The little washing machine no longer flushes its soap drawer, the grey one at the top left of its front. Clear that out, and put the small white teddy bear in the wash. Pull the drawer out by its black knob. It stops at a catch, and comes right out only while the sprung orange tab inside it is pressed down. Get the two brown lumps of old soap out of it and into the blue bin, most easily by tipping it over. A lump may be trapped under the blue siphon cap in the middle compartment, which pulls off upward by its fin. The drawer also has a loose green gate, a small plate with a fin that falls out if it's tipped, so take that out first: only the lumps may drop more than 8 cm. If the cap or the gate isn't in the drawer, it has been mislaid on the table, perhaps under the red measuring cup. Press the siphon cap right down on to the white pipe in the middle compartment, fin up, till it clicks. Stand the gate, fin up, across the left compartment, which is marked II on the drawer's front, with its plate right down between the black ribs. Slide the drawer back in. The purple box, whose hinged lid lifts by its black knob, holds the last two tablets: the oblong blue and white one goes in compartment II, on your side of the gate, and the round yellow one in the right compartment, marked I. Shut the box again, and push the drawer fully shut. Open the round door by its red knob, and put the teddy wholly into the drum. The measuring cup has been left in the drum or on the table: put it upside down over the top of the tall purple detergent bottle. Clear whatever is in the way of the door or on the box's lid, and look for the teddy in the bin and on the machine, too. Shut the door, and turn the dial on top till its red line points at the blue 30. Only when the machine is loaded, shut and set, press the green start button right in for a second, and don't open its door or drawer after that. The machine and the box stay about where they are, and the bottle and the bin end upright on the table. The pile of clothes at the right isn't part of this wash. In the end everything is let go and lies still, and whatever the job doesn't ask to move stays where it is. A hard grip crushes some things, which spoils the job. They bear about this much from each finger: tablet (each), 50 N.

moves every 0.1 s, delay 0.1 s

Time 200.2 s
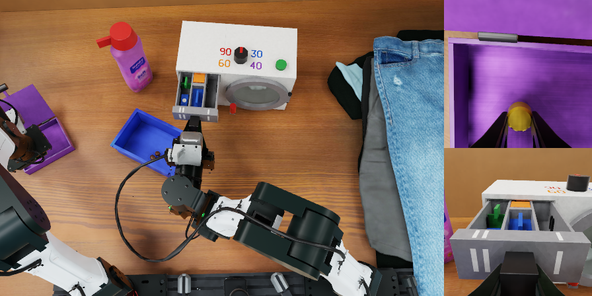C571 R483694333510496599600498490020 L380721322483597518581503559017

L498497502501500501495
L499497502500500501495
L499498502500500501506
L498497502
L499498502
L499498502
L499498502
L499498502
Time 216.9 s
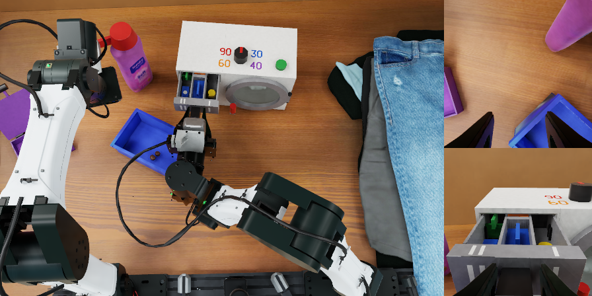C571 R484691340510496599599500490031 L428682344483592536596508526040

R500509525 L460501505504496499500
R500509520 L471501503503497499500
R499509519 L473503504503498499500
R499509519 L470505505503498499500
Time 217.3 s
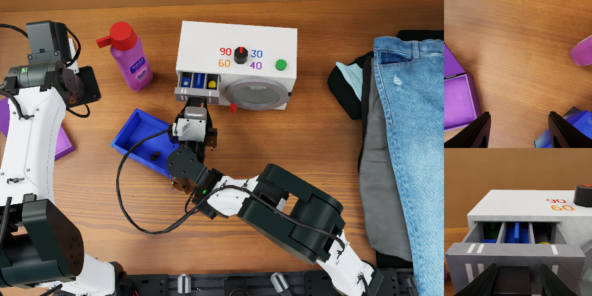C571 R484691346510496599599500490031 L416682345480590538594508532042

R500509523 L460506505503496499500
R500509518 L471507504502497499500
R499509515 L472511505501498498505
R498509513 L469514507501497498505
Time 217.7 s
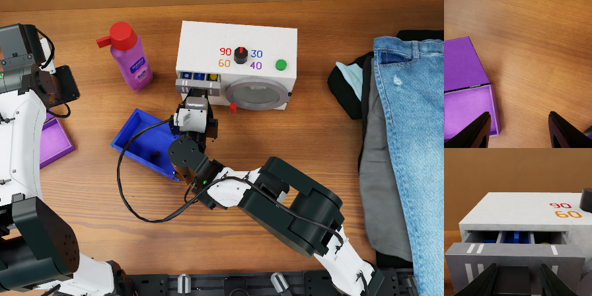C571 R485691351510496599599500490031 L405681345476588541592507538045

R499509514 L460516507501496498500
R500510512 L471514507501497498500
R500510510 L471510509502498498500
R499510508 L467507511503498499500
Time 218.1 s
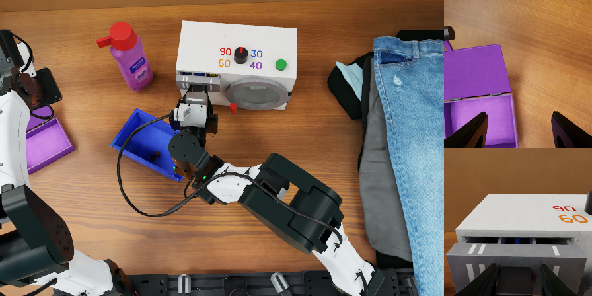C571 R485691353510496599600500490031 L395684345474588540590507544047

R499510508 L459508511503496499500
R499509508 L468505511503497499500
R499510507 L472503512504498499505
R500510506 L474502513504499499505
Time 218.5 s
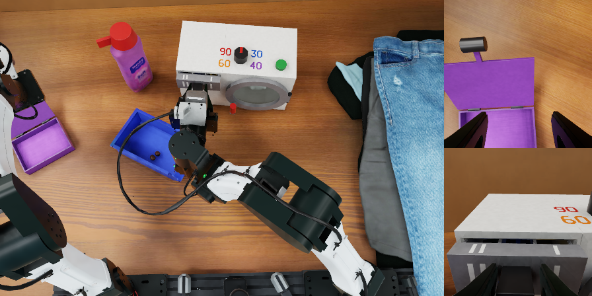C571 R485691354510496599600500490031 L384686345471587540587507549049

R500510505 L472503513504498499500
R500509505 L475504511504498499500
R500510505 L479503511504499499500
R500508504 L484502511503500499500
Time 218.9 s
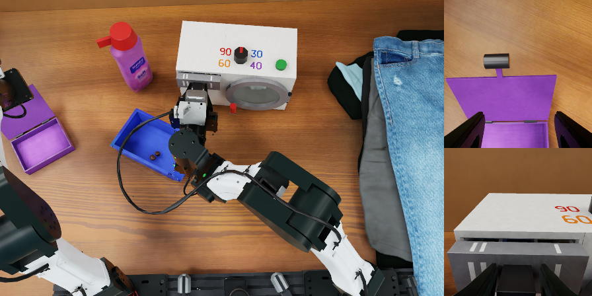C571 R485693355510496599600499490031 L376687345469586540585506553051

R500505503 L485501511
L486502511
L486503510503500499500
L486503509
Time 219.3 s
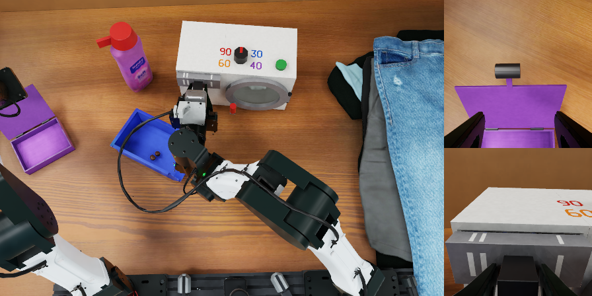C571 R485694355510497599599499490031 L374687346469586541584506553051

L486503509
L488503509
L490502509
L493502509
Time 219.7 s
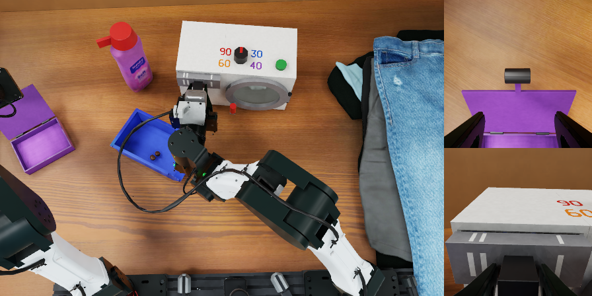C571 R485694355510497599599499490031 L372688346468586541584505554051

L494501509
L494502509
L494502509
L495502507
L497501504
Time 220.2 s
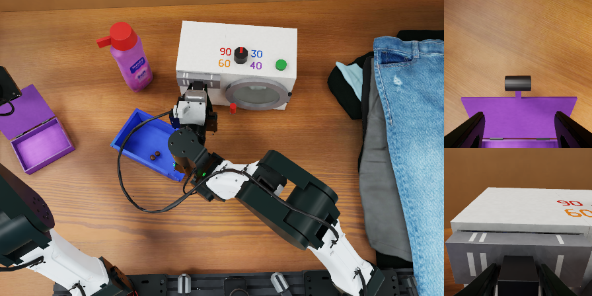C571 R485694355510497599599499490031 L371688348469585542584504553051

L499499502
L499499501
hold
hold
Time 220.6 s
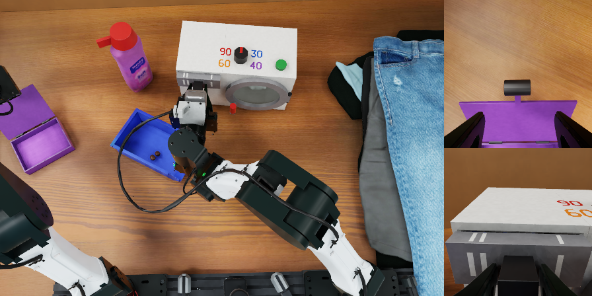C571 R485694355510497599599499490031 L370688348470585543585503553051

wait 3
R500500495 L497506504
R499500488 L495512508
R500499476499499499500 L493518510
R500497465498497499500 L494521510
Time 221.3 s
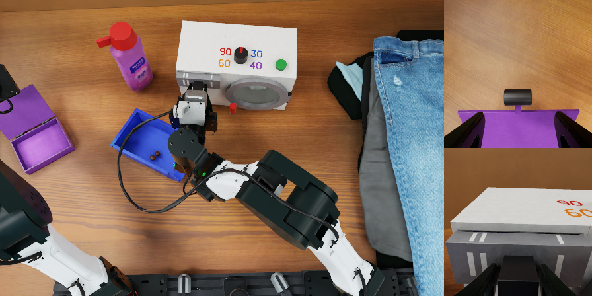C571 R485696354510498600599496490031 L368692351470585543585503553051

R507488462495494498500 L495518508
R511471464493491500500 L495514507
R517454474491488503505 L497507504
R519450481490485506505 L499502502
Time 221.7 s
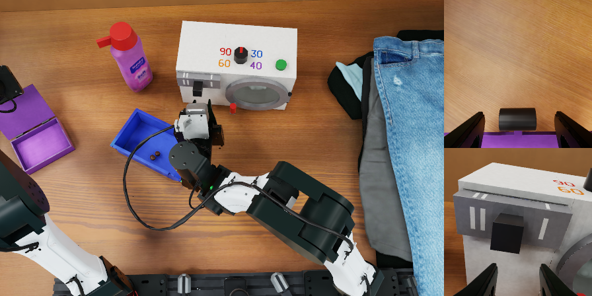C571 R489691344501511599599485501034 L367697353470585543585503553051

R521455488488483506506
R522462492487482505500
R520470497486480503505
R517473501485479503500
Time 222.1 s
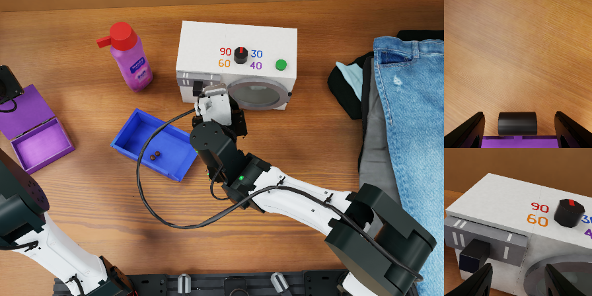C571 R498681344490526596598485515040 L367697353470585543585503553051

R515475507485478502505
R510467511487477503500
R505463514489476503505
R503464515489476503500
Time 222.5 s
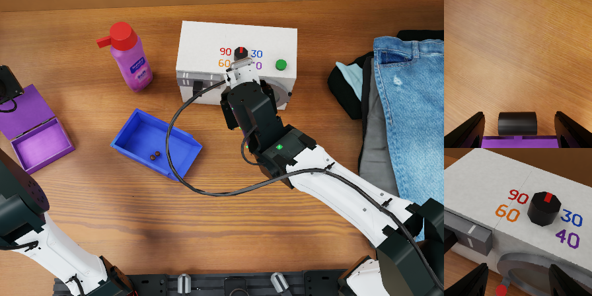C571 R509679349478549584594488532046 L367697353470585543585503553051

R497473517490476502505
R492485519491477502500
R488499513492480500500
R487505508493483500500
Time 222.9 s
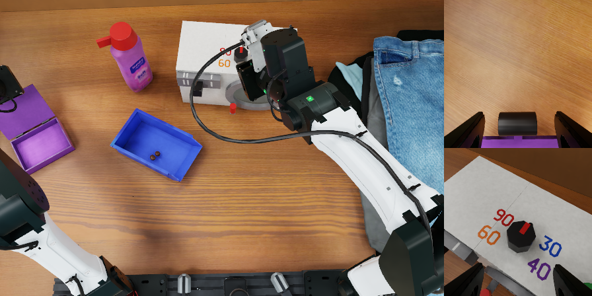C571 R513675357464562570586494550050 L367697353470585543585503553051

R488500507495485500500
R490496508497488500500
R492495507498490500500
R493496505498491500500
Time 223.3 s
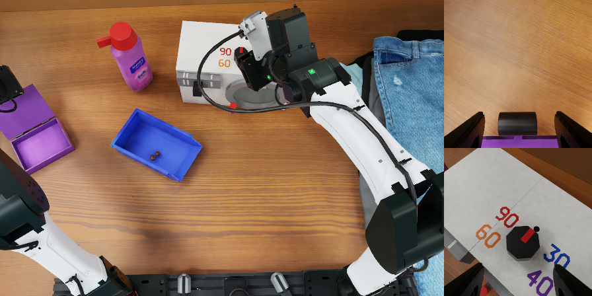C571 R512676360459566562582497558050 L367697353470585543585503553051

R493496503499493501500
R494497504500494501500
R494498504499494500500
R495499505498494500500
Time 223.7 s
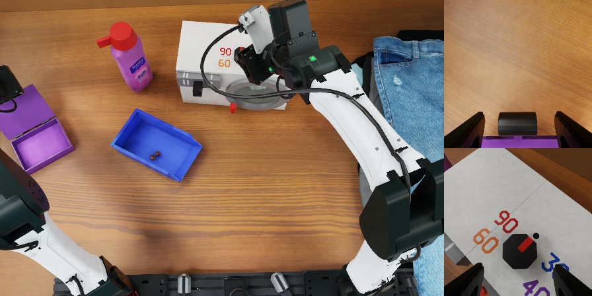C571 R512677362456569557578499562050 L367697353470585543585503553051

R495497503499495500500
R495496500501496501500
R495494498502497501500
R495494497502498501500
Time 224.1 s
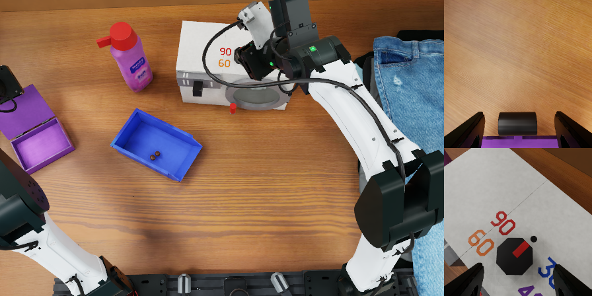C571 R512677363455570555577500564050 L367697353470585543585503553051

R495494498
R495495498
R496495498
R496495497
R497496497
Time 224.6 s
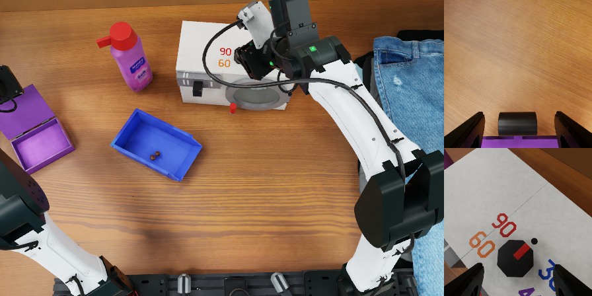C571 R512677363454570555577499564050 L367697353470585543585503553051

R498497497
R499497498
R500498498
R500498497
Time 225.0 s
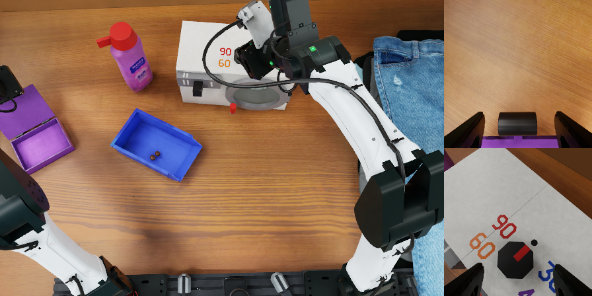C571 R511676364454569556577499564050 L367697353470585543585503553051

R500498497
R500498498
R500499498
R500501498
R500502498
hold
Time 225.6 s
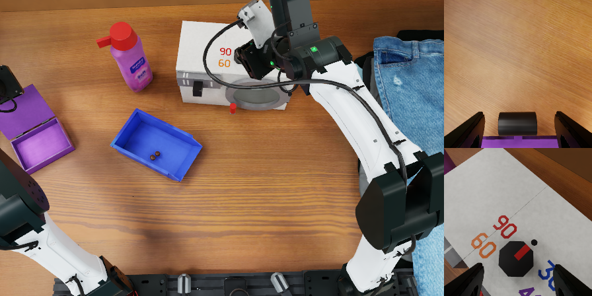C571 R512676363454569556577499564050 L367697353470585543585503553051

hold
hold
hold
R496504504502499502500 L500500500500499500466
R492507508505499504500 L499500500500499500466
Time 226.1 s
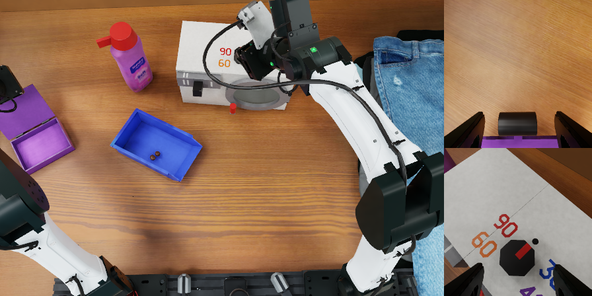C571 R511676365453566558576498564050 L367696353470585543585503553029

R493509506503499504500 L499500500500499500484
R495514501500499502500 L500500500500499500494
R496513501500500502500 L500500500500499500494
R497514502 L499500500500499500494
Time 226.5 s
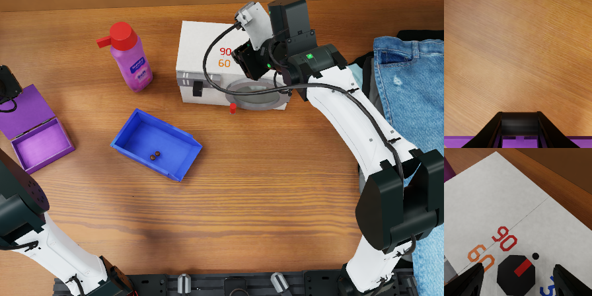C571 R509678366450563560576497565050 L367696353470585543585503553024

R497513501 L499500499500499500504
R498513501
R499515501
R500517501
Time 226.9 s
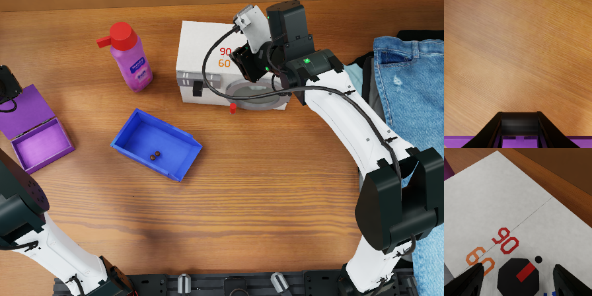C571 R508680366450562561575497566050 L367696353470585543585503553024

R500514501
R500512501
R500511501
R500510501
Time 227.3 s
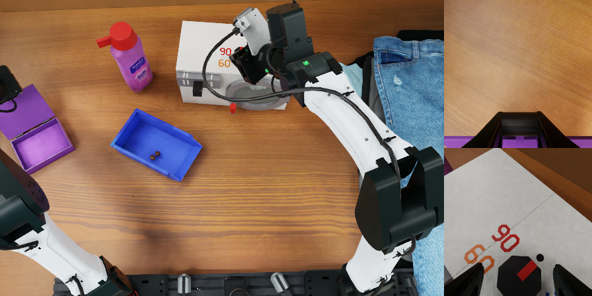C571 R508681366450562561576497565050 L367696353469585542584503554024

R500510501
R500510501
R500510501
R500509501
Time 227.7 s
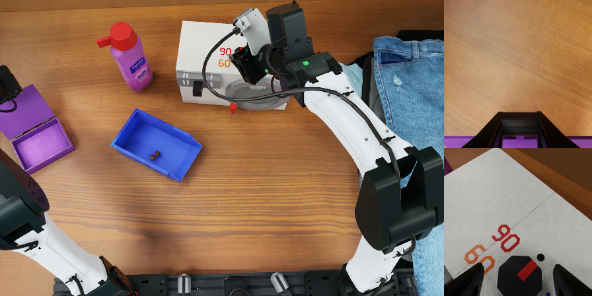C571 R508682366450562560576498565050 L367696353469585542584503554024

R500507501
R500503501
hold
hold
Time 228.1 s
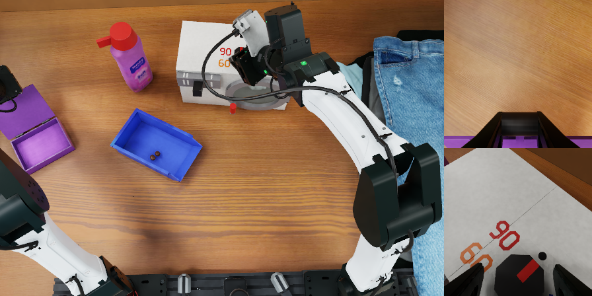C571 R508683366450563559576499565050 L367696353469585542584503554024

hold
R500499500501500501473 L502497497
R500499500501500501473 L505493493
R501500500500500500488 L510487485
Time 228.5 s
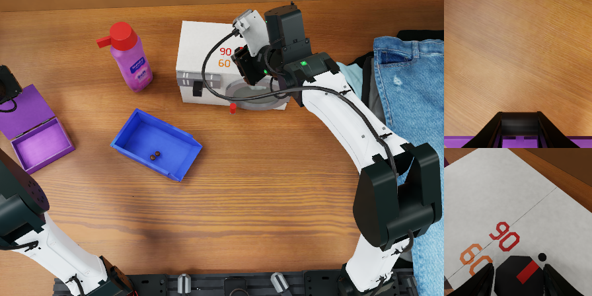C571 R508683366450563560576499565030 L367696353469585542584503554024

R501500499500500500494 L514482477
R500500499500500500494 L518480471
R500500499500500500494 L519481470
R501500499500500500504 L520485469
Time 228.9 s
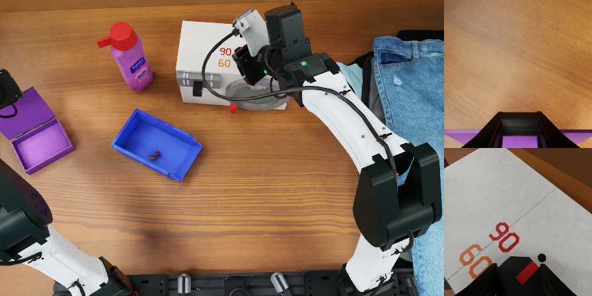C571 R508683366450563560576499565030 L372691345469585543584503554024

L520488468
L521493467
L520496468
L520500469
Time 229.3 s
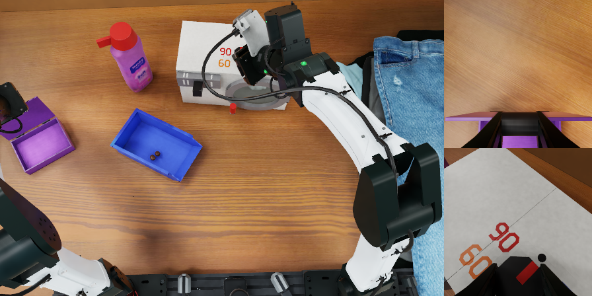C571 R508683366450562560576499565030 L378689335469585542584503554024

L519503470
L519507470
L519510471
L518514472
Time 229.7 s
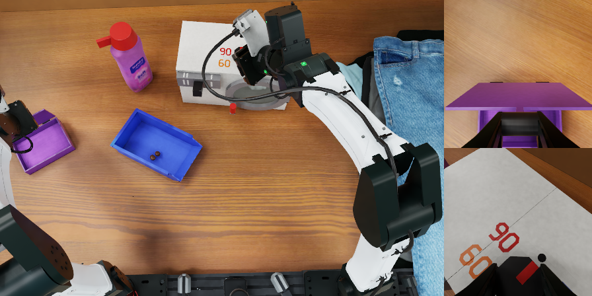C571 R508683366450562560576499565030 L383691328469585542584503554024

L517516473
L516520474
L515523475
L514527476
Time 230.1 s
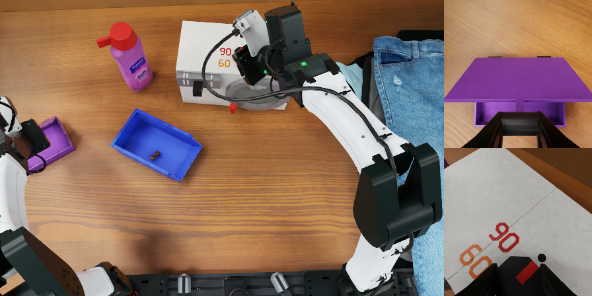C571 R508683366450562560576499565030 L388697320468584544584503555024

L513530477
L512534480
L510534483
L507526486
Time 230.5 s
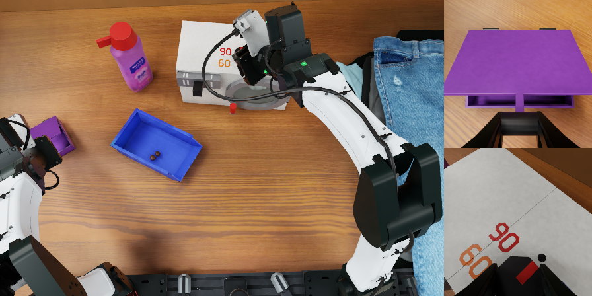C571 R508683366450562560576499565030 L391705316468584544584503555024

L505523489
L504524491
L504525491497501498500
L504525491497501498500
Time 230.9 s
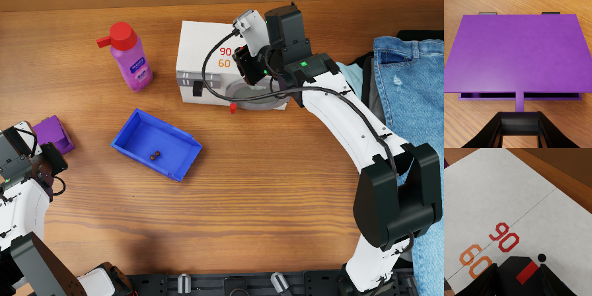C571 R508683366450562560576499565030 L391709315467583545584503555024

L504523491497501498500
L504521492497501498500
L503520492496501498500
L503520492497501498500
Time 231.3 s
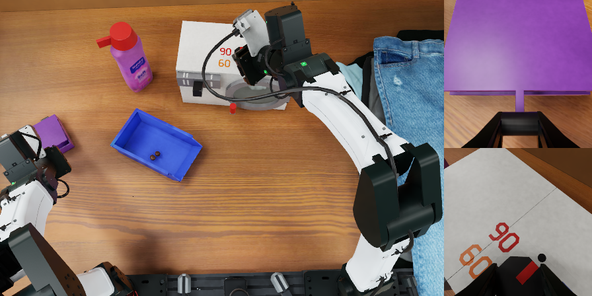C571 R508683366450562560576499565030 L392713315467583545584503555024

L503519493497502498500
L504516492497502498500
L503513492497501498500
L503511492497501498500
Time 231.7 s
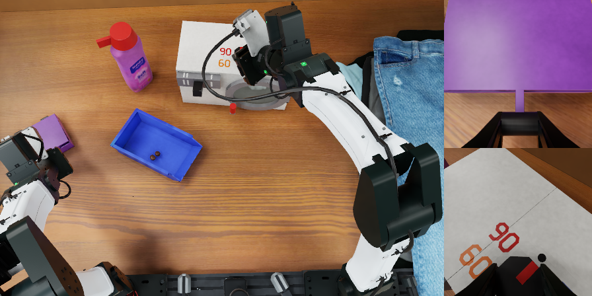C571 R508683366450562560576499565030 L392715315467583545584503555024

L503511492497501498500
L503511492497501498500
L503511492497501498500
L503510492497501499500
L503508494
L502505496
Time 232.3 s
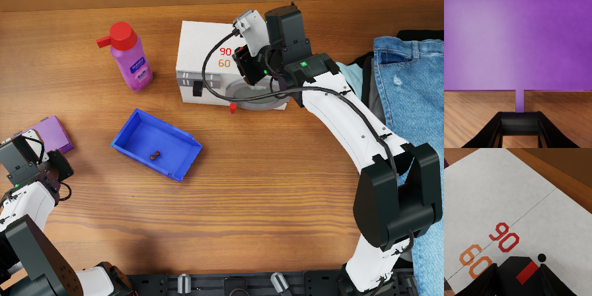C571 R508683366450562560576499565030 L392717313468584544584503555024

L501502498
hold
hold
R500500500500502500500 L501500500499501500517
